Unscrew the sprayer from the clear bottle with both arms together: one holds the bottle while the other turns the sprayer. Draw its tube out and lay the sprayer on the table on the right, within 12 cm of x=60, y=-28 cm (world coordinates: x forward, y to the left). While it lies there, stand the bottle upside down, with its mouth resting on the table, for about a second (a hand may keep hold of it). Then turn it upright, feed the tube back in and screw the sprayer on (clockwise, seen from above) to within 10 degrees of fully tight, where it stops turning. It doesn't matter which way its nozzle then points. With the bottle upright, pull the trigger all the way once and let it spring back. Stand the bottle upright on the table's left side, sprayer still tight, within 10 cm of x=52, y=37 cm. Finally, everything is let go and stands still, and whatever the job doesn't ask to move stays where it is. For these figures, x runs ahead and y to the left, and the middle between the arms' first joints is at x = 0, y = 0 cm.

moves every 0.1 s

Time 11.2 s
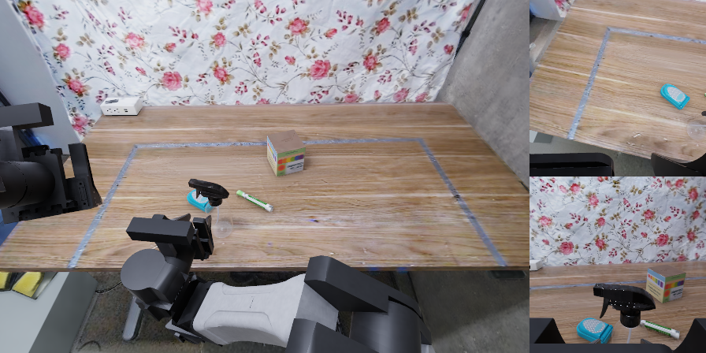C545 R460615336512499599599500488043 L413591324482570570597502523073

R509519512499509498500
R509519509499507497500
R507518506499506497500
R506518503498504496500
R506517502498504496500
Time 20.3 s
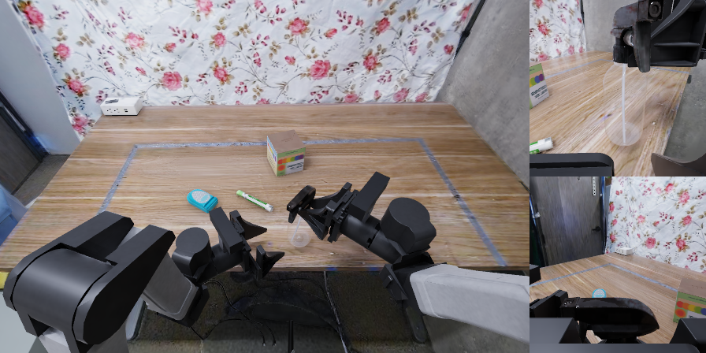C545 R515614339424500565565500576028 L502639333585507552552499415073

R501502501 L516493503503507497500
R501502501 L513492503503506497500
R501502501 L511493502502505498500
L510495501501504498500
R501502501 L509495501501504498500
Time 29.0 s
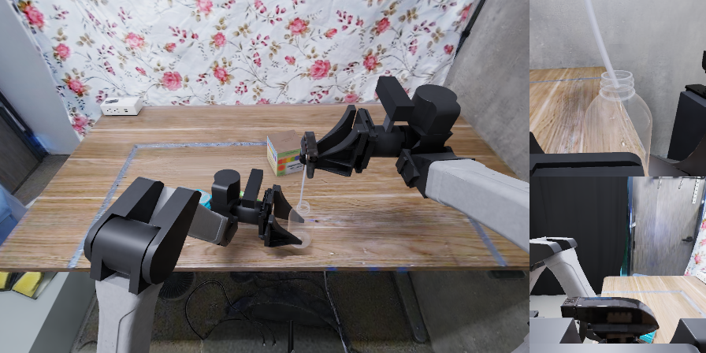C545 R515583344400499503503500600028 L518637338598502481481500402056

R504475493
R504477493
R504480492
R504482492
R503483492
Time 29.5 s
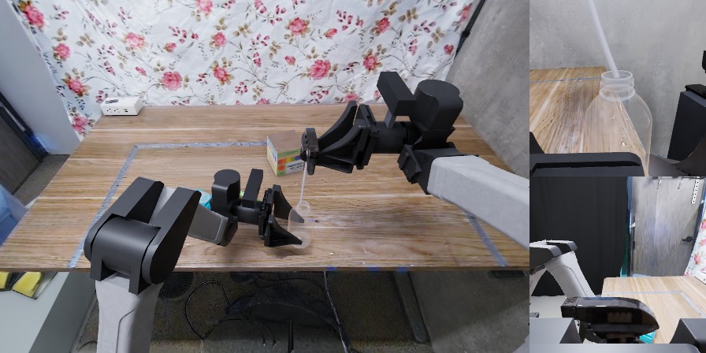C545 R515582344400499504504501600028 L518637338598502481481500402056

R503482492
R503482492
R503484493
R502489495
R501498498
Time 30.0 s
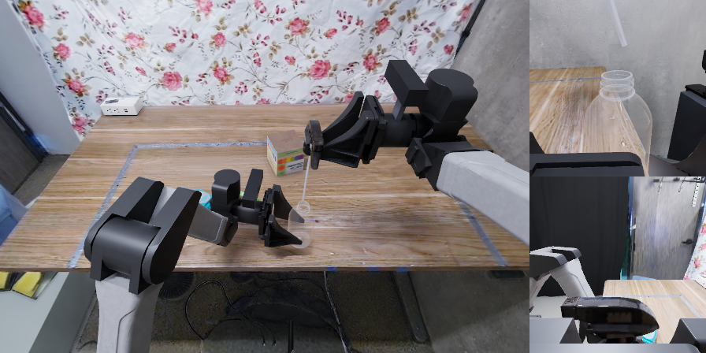C545 R516576342400499503503499600028 L518637338598502481481500402056

R500504500497499500490
R500505501
R500505502
R500504503
R500504503
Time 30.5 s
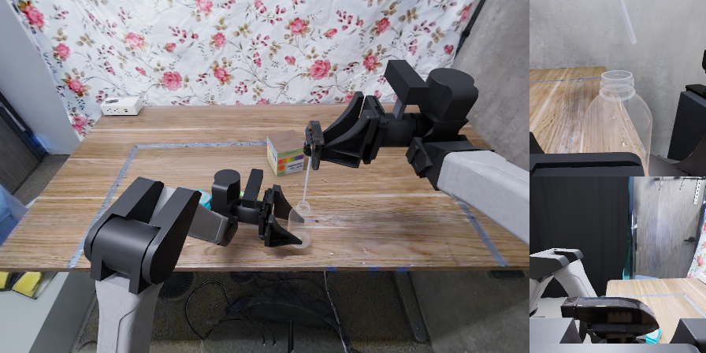C545 R516576341400499503503502600028 L518637338598502482482500402056

R500504503
R500504503
R500504503
R500504503
R500503502
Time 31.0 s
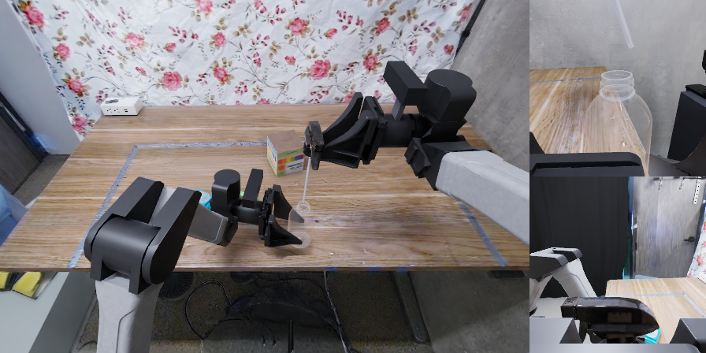C545 R516577342400499503503502600028 L518637338598502482482499402056

hold
hold
hold
hold
hold
R509501506500508499490 L499498500502492502490
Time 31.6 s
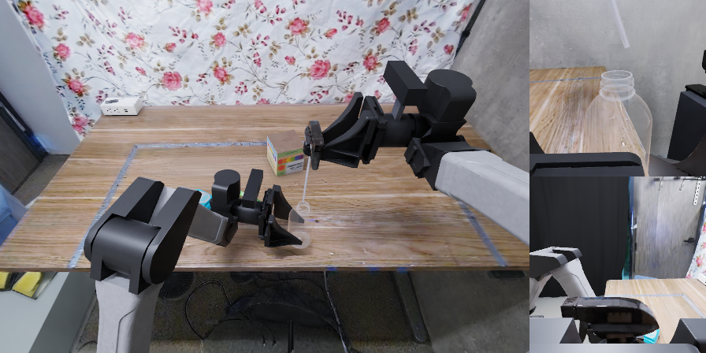C545 R516577342400499503503501600028 L518638337598503482482499402056

R519502512500516498490 L497495500504485504490
R527502517500523495490 L496490501507479507490
R531500519501528493490 L497479507513477508490
R531498518502528490490 L497475512516476511490
R532498519502528487490 L495479512516476514490
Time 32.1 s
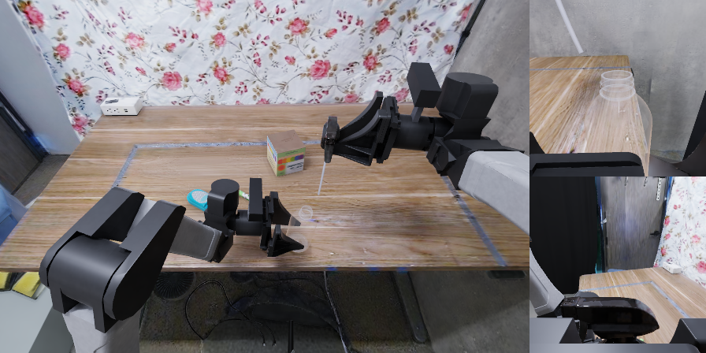C545 R526579349404504527527500596028 L517636335599513506506505400056

R535501520501527484490 L492486510514477517490
R538500521501526482490 L489490509513478520490
R540504519500524479490 L487492508512481522490
R542509517499523476490 L486493506512482524490
R542518516497520474490 L484494504512485526490
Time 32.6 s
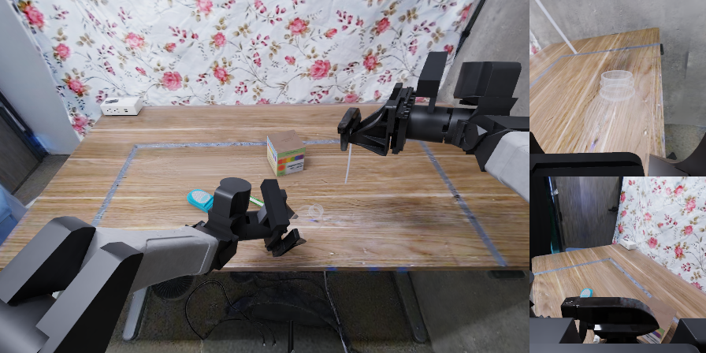C545 R539580358418521553552491585028 L516632336590532530523524406056

R543528516495517473490 L484494503511487527490
R534529511494513479490 L485495505509490521490
R534535510492511478490 L485488507510492520490
R535535508491509477490 L486481508512493520490
R530525508493507479490 L490476508511495516490
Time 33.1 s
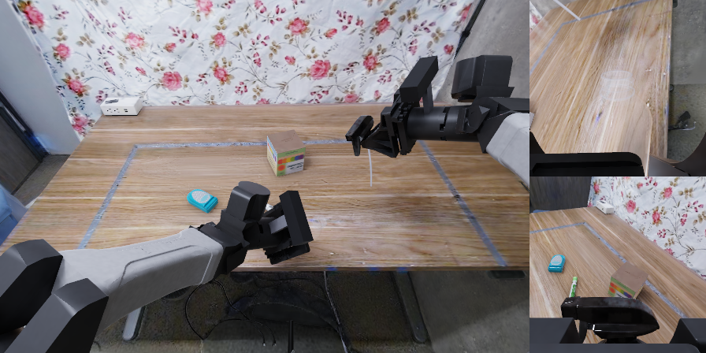C545 R550590365433542561560483578028 L512634334574553541522538410056

R533527508493505477490 L492471507513496517490
R534530506492504476490 L489472506513496519490
R529525504493503479490 L490475505511497517490
R531530504491502477490 L489473504512498518490
R532532504490500475490 L487472504512498520490
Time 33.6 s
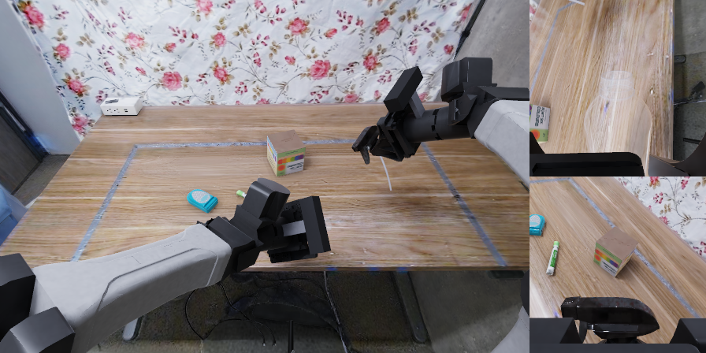C545 R559600370447560559558475577028 L510631333561564548513551415056

R527524503492499479490 L489473504511499516490
R527528502490497477490 L490471503512500518490
R528531501489496475490 L488470502513500520490
R528534504488493473490 L488468501515500524490
R526539502486491472490 L488467501515501525490
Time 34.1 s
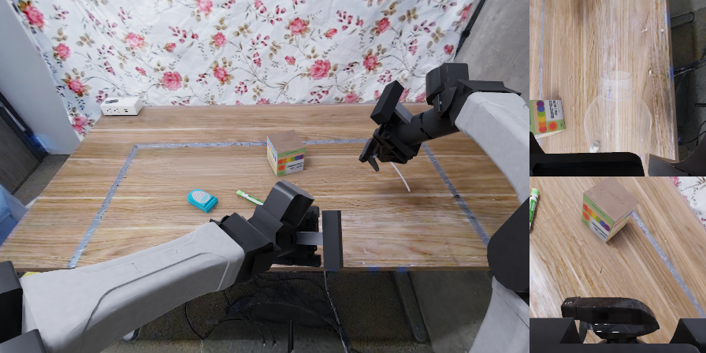C545 R569612375461577552550470581028 L508627332544572554496562421056

R521540500485488472490 L486468502515501526490
R516538498485486472490 L484469503515501526490
R510536498484484473490 L485473503515501527490
R509534497484482474490 L486476503514502527490
R509536498484481475490 L488479504514502528490
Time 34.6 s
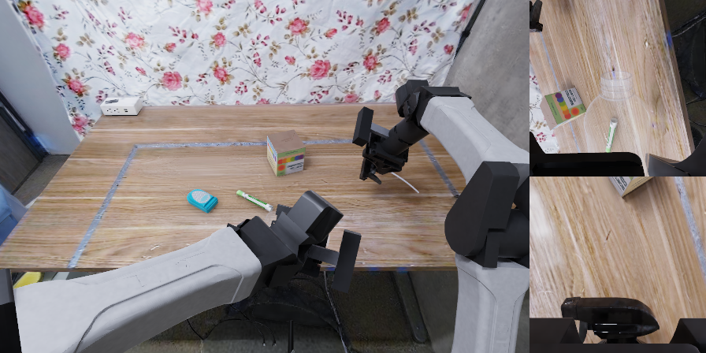C545 R574628380477591534529473592028 L504620330524572565472569433056

R511538495483481475490 L489482506514502528490
R510540494483481476490 L491486506513502528490
R508541494483480477490 L492487506512501528490
R505528492487484482490 L494487507510501521490
R504518492491488487490 L495487507511501521490
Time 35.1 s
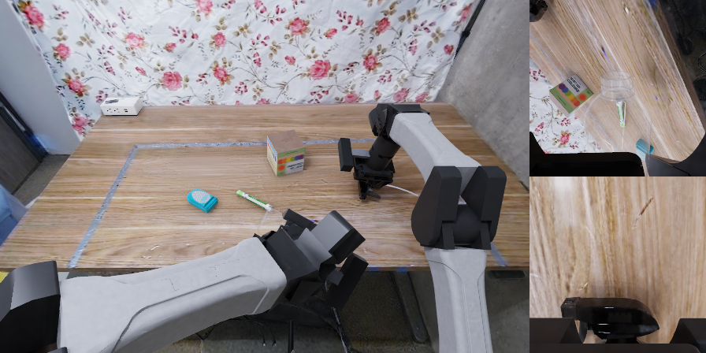C545 R576645381493598516507485599028 L501618330504568573449564443056

R503509492495492491490 L496487507511501522490
R503506493496494493490 L497490506512501525490
R501509494497495494490 L498493506512501527490
R500504498499496495490 L497493506512500527490
R500502499500496495490 L497494506513499527490
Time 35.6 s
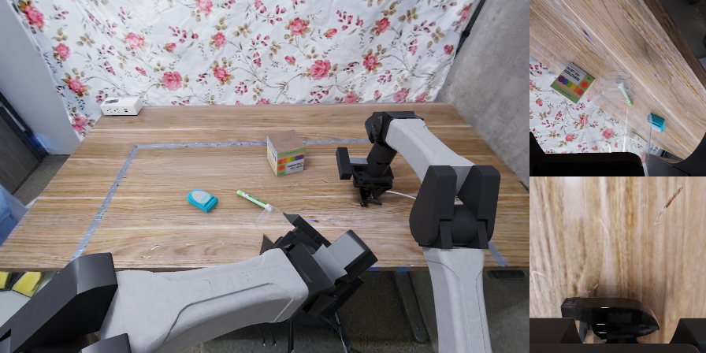C545 R577649379495599511504489599028 L500618331487557581429552452056

R500498500500496496490 L497495505513499527490
R500498500500496496490 L498497505513499527490
R499498500500496496521 L498498505513498527490
R499498500500496496521 L499500504513498526490
R499498500500496496520 L499502504513497526490
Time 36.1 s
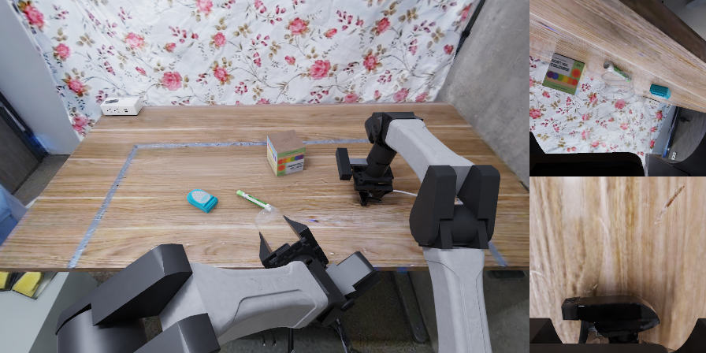C545 R577650379496599511503489599047 L499620332469539587414529457056

R499497500500497496500 L499502503513497526490
R499487499501498497500 L500502502513496525490
R499479497 L501502502513496525490
R500472495 L501503501512495524490
R501467493 L501502501511495521490
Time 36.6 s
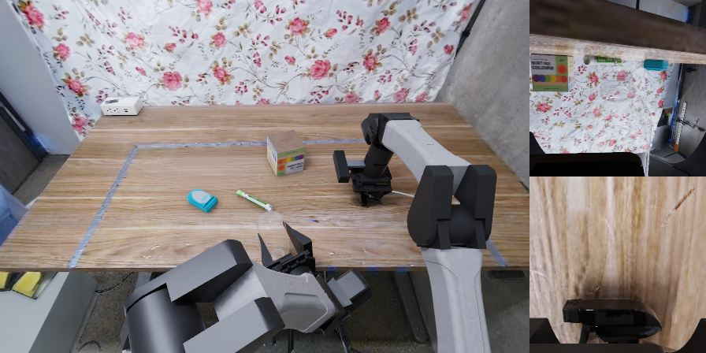C545 R577650379499599510500490599047 L498624332457515589410503456056

R501462492 L501501501510495517490
R501463494 L502500503508496510490
R501466496 L504500503507498504490
R501472497 L505501504505499500490
R500476497 L505503504504499498490
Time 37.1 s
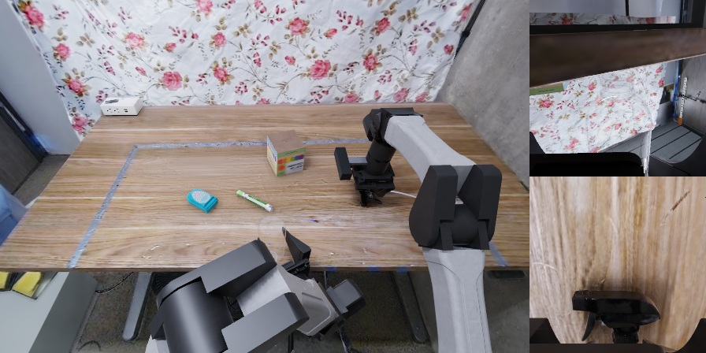C545 R577646378499599510500490599047 L498626331454503589411492454056

R500477497 L504506505503499497490
R500479498 L504509505502499496490
R500484498 L504510506501499496490
R500493499 L504510506500500496490
R500501498 L503510506499500495490
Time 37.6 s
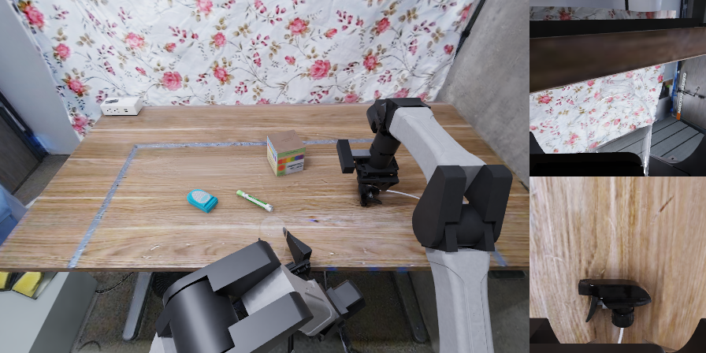C545 R577639377499599513500487599047 L498626330454500589412493454056

R500505499 L503510506499500495490
R500506499 L502510506499500495490
R500506500 L502510506499500495490
R500506500 L503509505499500496490
R500505500 L502509504498500497490
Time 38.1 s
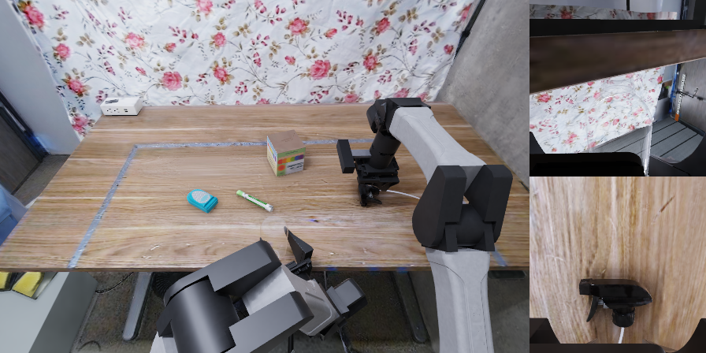C545 R577639377499599513500487599047 L499626331454500589412495454056

R500505500 L501509504498500497490
R500505500 L499509502498500498490
R500505500 L499509502497500498490
R500505500 L498509501497500498490
R500505500 L498508501
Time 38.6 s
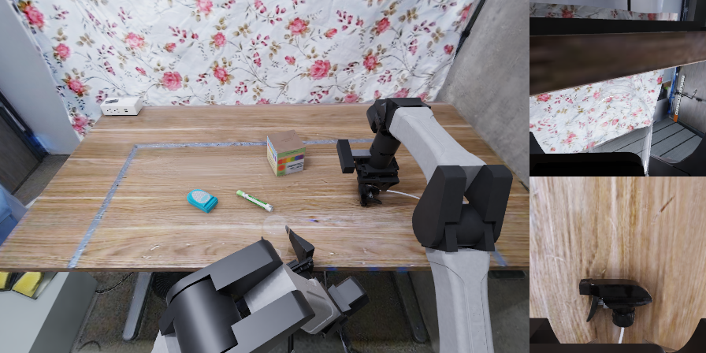C545 R577639377499599513500487599047 L500626332453500588412497453056

R500505500 L497508501
R500505500 L497508500
R500505500 L497508500497500501490
R500505500 L497508500497500501490
R500505500 L497508500496501501490
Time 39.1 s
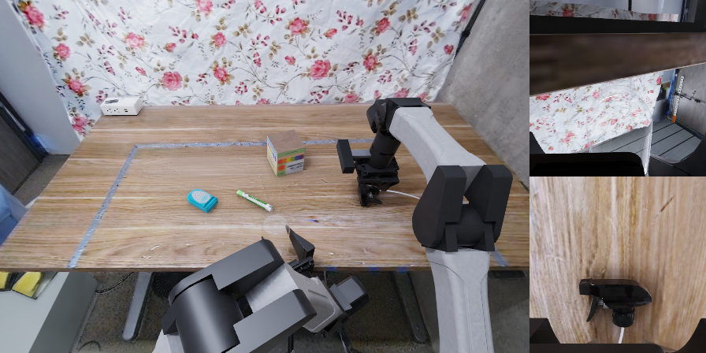C545 R577639377499599513500487599047 L500626332453500588412498453056

R500504500 L497508500496501501490
R500504500 L497508500496500501490
R500503500 L497508500497501501490
L497508500497501501490
L497508500497500501490
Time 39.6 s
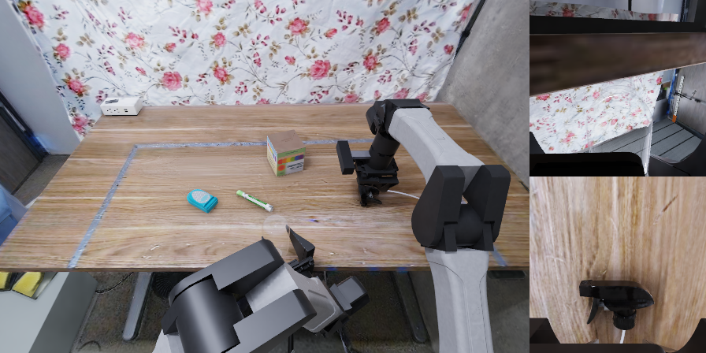C545 R577640377499599512500488599047 L500626332453500588412498453056

L497508500497501501490
R499507503500503501500 L497507500497501501490
R498512505500505501500 L496506499497501501490
R497515507500506501500 L496506499497501500490
R498509508501505500500 L495506499497501500490
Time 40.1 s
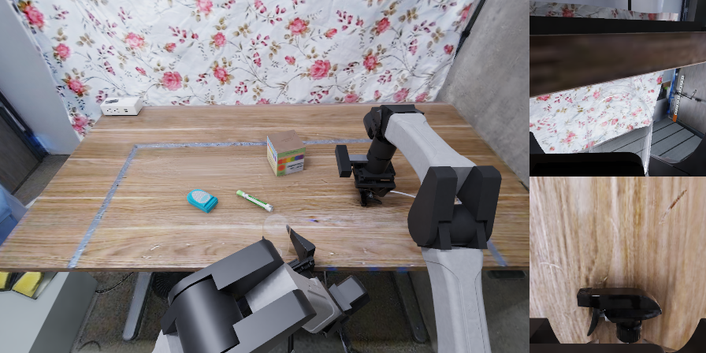C545 R577646377499600508504492600047 L500626332453500588412497453056

R498502509503503500500 L496506499497501500490
R497497509504502500500 L496506499497501500490
R497498508504501500500 L495506499497501500490
R497501509504500500500 L495506499497501500490
R497501509504500500500 L495506499497501500490
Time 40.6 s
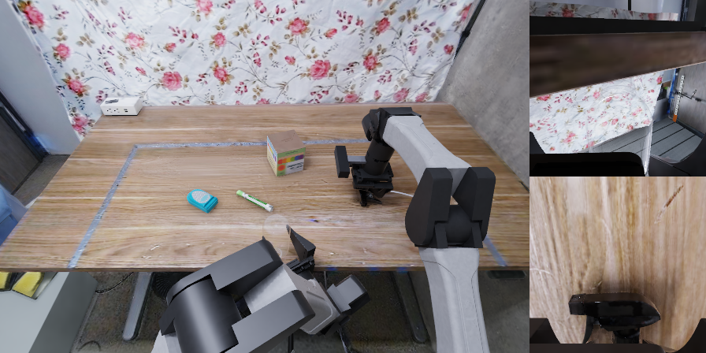C545 R577647378499600509506491599047 L500626332453500588412497453056

R497503507503500500500 L495506499497501500490
R497505505 L495506499497500500490
R497505503 L495506499497501500490
R497505503 L495506499497501500490
R497503503 L495506499497501500490
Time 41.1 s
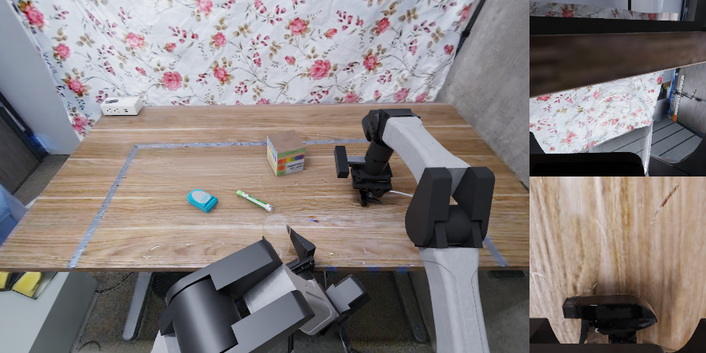C545 R577648379499599511506489599047 L500626332453500588412497453056

R497502503 L495506499497501500490
R497501503 L495506499497501500490
R497501503 L495506499497501500490
R498501502 L495506499497501500490
R498501501 L495506499497501500490
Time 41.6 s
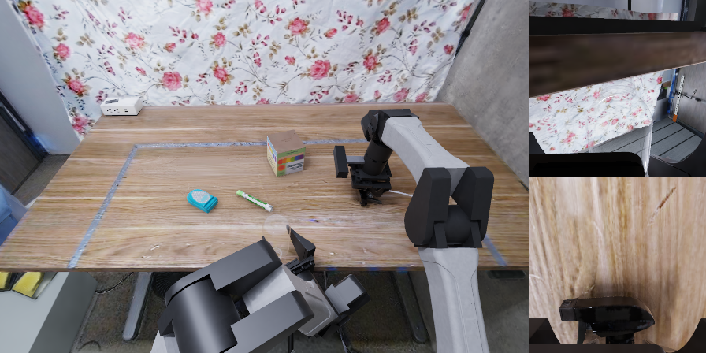C545 R576648380499599512506488599047 L500626332453500588412497453056

L495506499497501500490
L495506499497501500490
L495506499497501500490
L495506499497501500490
L495506499497500500490
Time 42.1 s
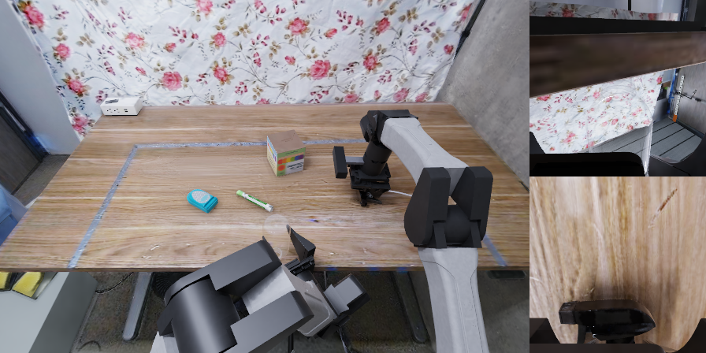C545 R576649380499599511506489599047 L500626332453500588412497453056

L495506499497501500490
L495506499497501500490
R501499500500500500460 L495496499497501500490
R501499500500500500460 L495486498497501500490
R501499500500500500466 L495483499494503492490
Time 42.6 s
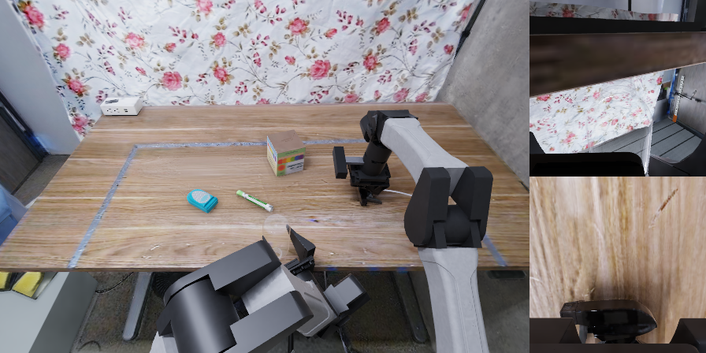C545 R576649380499599511506489599028 L500626332453501588412498453056

R501499500500500500473 L496480499492505485490
R501499500500500500473 L496478498490506478490
R500499500500500500473 L498476498490506475490
R501489499 L498474498491504473490
R501479497 L499472497492503473490
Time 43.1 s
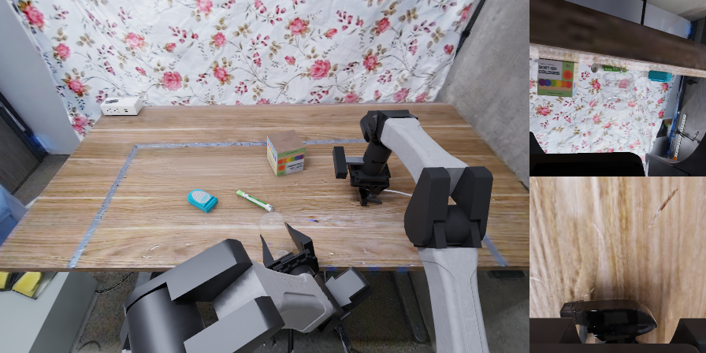C545 R576648380499599512506488599028 L499626333462525589410514458056

R500467496503503503490 L500471497493502472490
R499459494506507507490 L500471496493502472490
R497456490507510510490 L499471496493501472490
R494446490510511513490 L499471496493501472490
R495440494514513515490 L499471496493500472490
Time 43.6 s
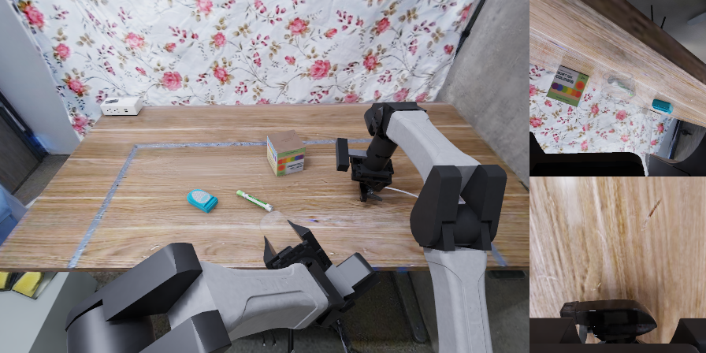C545 R574641377494599514514486598028 L502625332477548585417537457056

R495440496516513516490 L497472497493499472490
R494446498516513517490 L496473498493498472490
R492450499516512517490 L496474497492497472490
R491452499516512518490 L497474497492497472490
R490452499515511518490 L497474496492496472490
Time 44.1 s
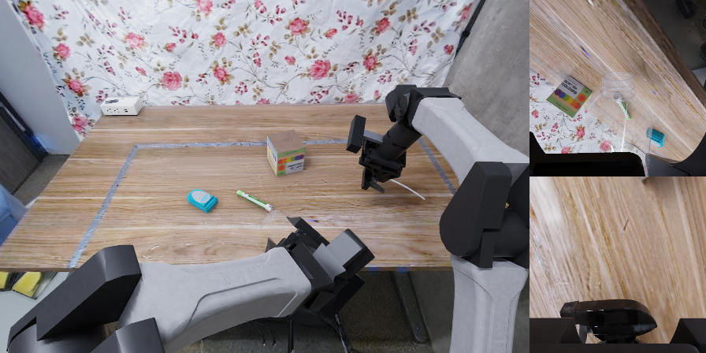C545 R572628374482594528532478592028 L503624332494564576434555449056

R489450498516511518490 L497475496492496472490
R489448499517510518490 L497476496492496472490
R486448496516509519490 L498479497492495472490
R484446496516508520490 L498480497492495472490
R481446495516507520490 L500482498492495471490
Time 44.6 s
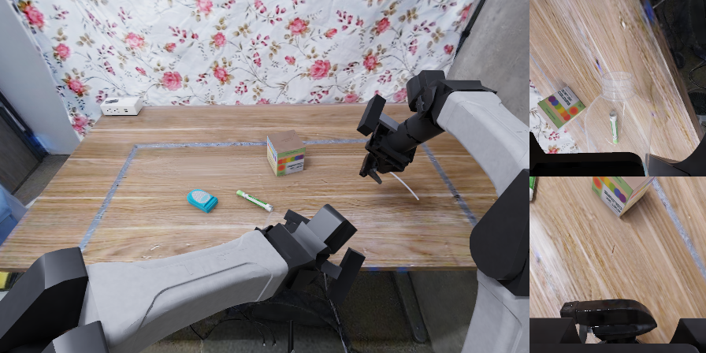C545 R568616371469585543548475584028 L504626332513575565455563436056

R480447492515506521490 L502483498492495471490
R478446491515505521490 L503484500493495470490
R477446491515504521490 L505487500494495470490
R476446490515502522490 L506490501494495469490
R474446489514501522490 L506492501494495470490
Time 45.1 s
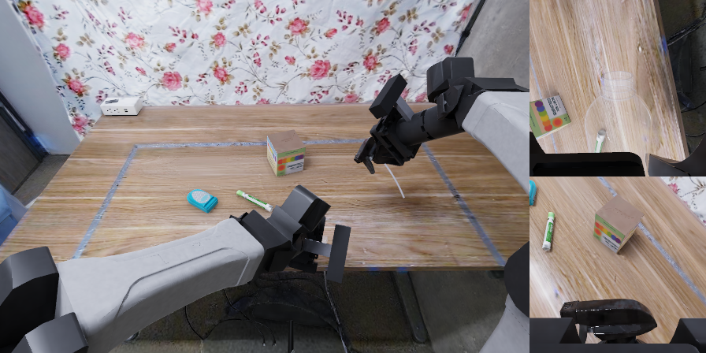C545 R560603367455571555558477578028 L505630333533577554480562424056

R473447487514500522490 L508492502494495469490
R473447486513499522490 L509490503495496469490
R471448485512497522490 L510489504495497469490
R470448485512496522490 L511488505495497469490
R469451483512494522490 L513487506495498469490
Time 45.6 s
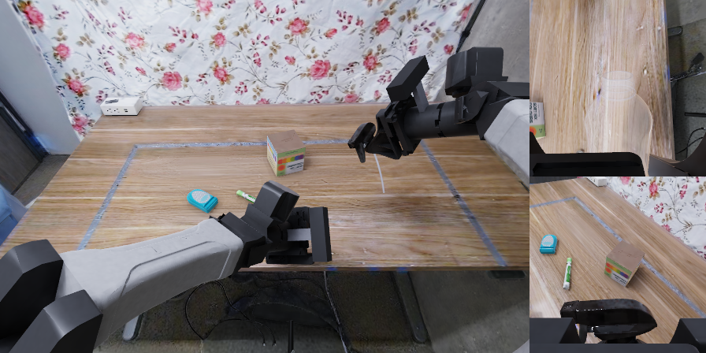C545 R551591362441553561564484576028 L508636334555570545504552415056

R468453481511493522490 L513489506495499469490
R467454481511491521490 L513491505494501470490
R467454481511489520490 L512495505493502471490
R466458480510487520490 L512495503492504472490
R465461478509486519490 L512493502492505472490
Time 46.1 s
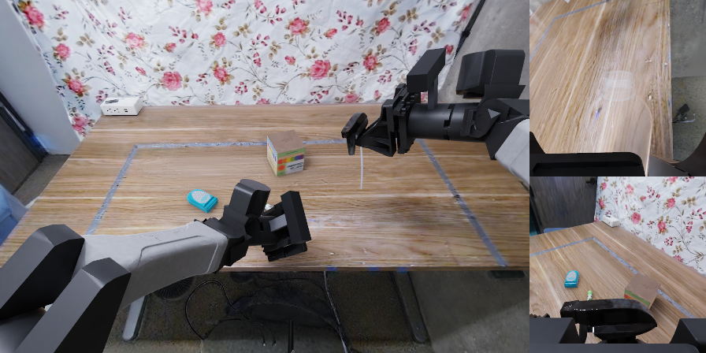C545 R542582357426533559561494579028 L511639337577553536519535408056

R464467477509484518490 L512489501493507472490
R465471476509483517490 L511487501493508473490
R467473476509482516490 L510487500493511474490
R468474476508481515490 L510486500493513475490
R469474476508480513490 L510485499494516477490
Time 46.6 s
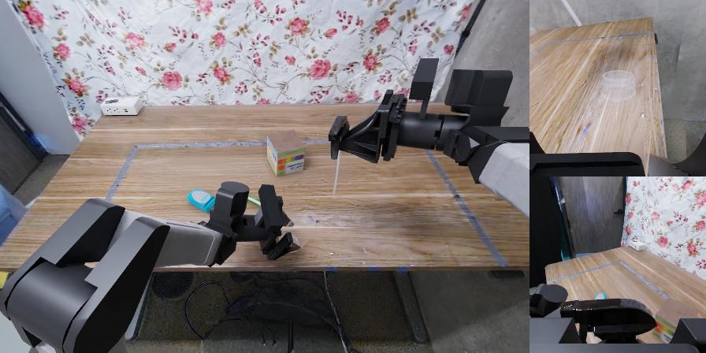C545 R531580352413516546547503588028 L514643337593531520516513402056

R469475475508479512490 L510483500494517478490
R471480476508480510490 L510477502497518481490
R475486478506481509490 L509477503497517484490
R480490481505483507490 L507477502499515487490
R487492486504488505490 L505478503501510491490
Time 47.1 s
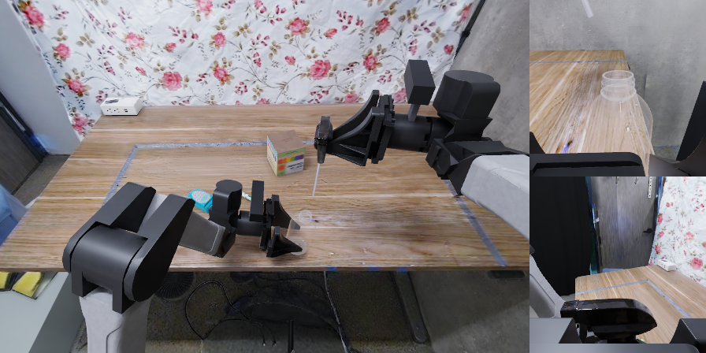C545 R522576346404504529529503596028 L517643336599512497497500400056

R489495489503489503490 L503479503502508494490
R490498489502490502490 L502480505502507495490
R490500490502490502490 L502482507502506496490
R490500490502490502490 L501485507501506496490
R490501489502490502490 L501487506501505497490
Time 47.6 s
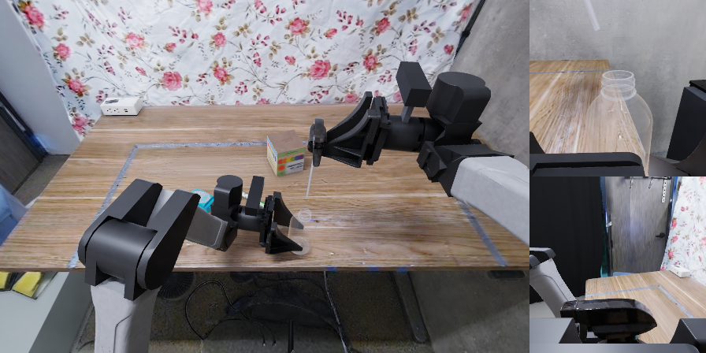C545 R519576345402501520520503598028 L518641335599506484484498401056

R490501489502490502490 L501487507501505497490
R492501490501492501490 L501486507502502498490
R495499492501494501490 L501485508503500498490
R497498493501496500490 L500485508503498499490
R498498494502497500490 L501486509504498499490
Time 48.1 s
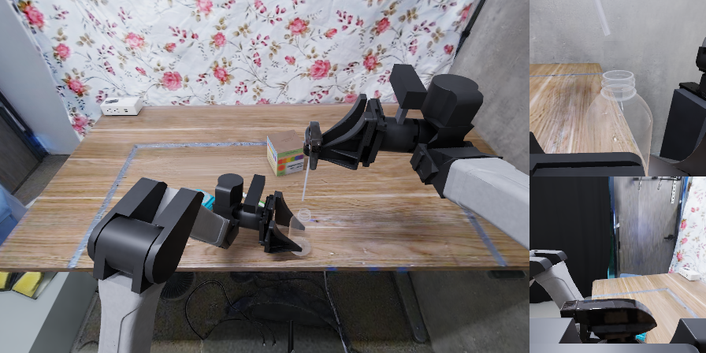C545 R517577344401500516516503599028 L518641335598503478479496402056

R498499494501497500490 L501487510503497499490
R498499494501497500490 L501488509503497500490
R499499495 L500490507503497500490
R499499496 L500493505502497500490
R500499498 L500493504502497500490
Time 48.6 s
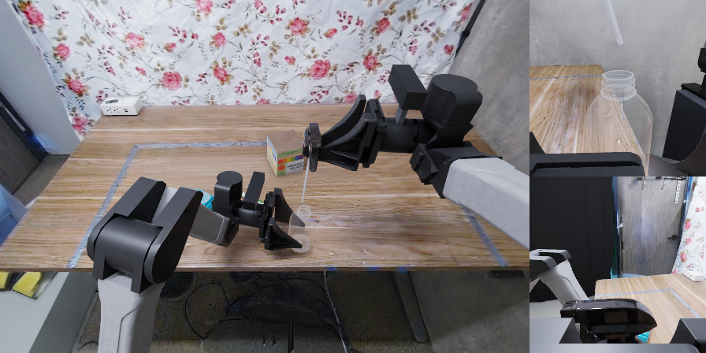C545 R517577343401500513513503599028 L518639336598503479479497402056

L501493503
L501493502
L500494501
L500497500
hold
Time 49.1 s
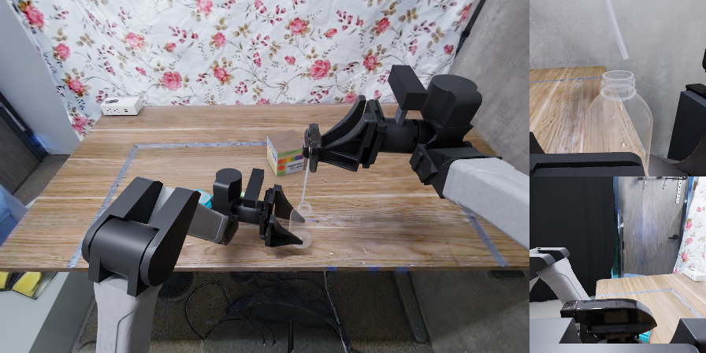C545 R516577342401500513513503599028 L519637337598503481481500402056

L500502498
L500502498
L500502498
L500502498
L500502498
L500503498
L500502498
L500502499
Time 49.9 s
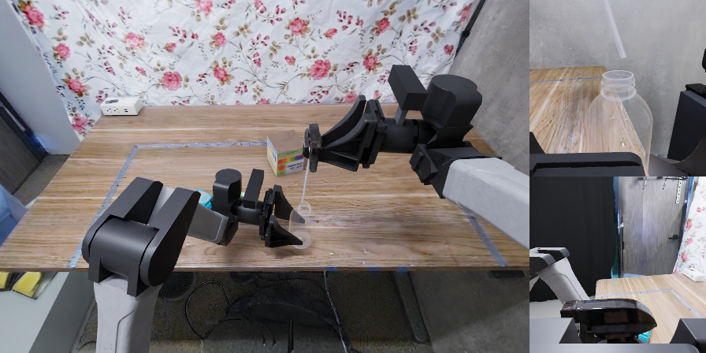C545 R517577342401500513513503599028 L518637337598503481481500402056

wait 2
R503499500 L500500501
R507499500 L501499502
R506499500 L501497503
R505499499 L501495503
R504499499 L501489502
R504499500 L501484503
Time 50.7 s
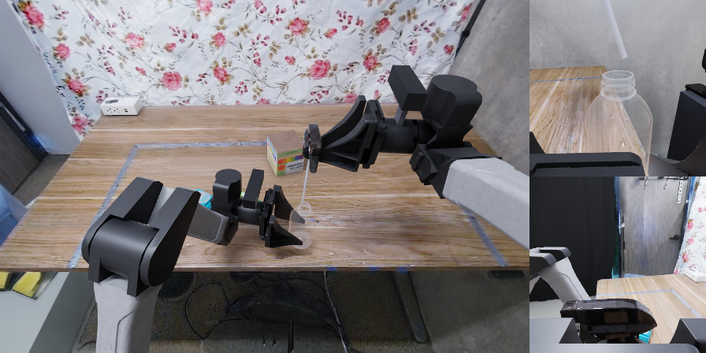C545 R516577342401500512512502599028 L518637337598503481481500402056

R504498500 L501478503
R504498500 L501475502
R504498500 L501475502
R503498500 L501477503
R500506498502500499490 L501484503497501501490
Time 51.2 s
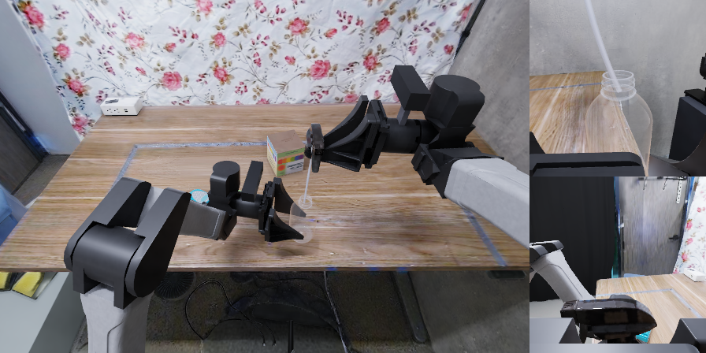C545 R517577342401500513513502599028 L518630337598503481481502402056

R497514496 L501489503497501501490
R496526493 L501493503
R495533492 L501494502
R496528495 L501493503
R496521498 L501492503
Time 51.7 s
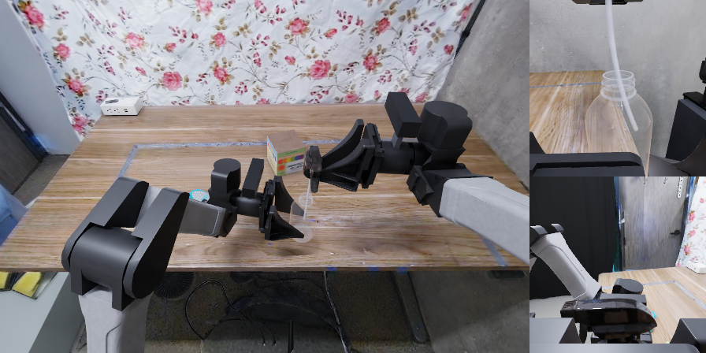C545 R518588339401501512512504599028 L519630337598503481481498402056

R495515500505501500490 L501492503
R495514500504501500490 L501494502
R494514500 L500497500
R494510501
R494509502
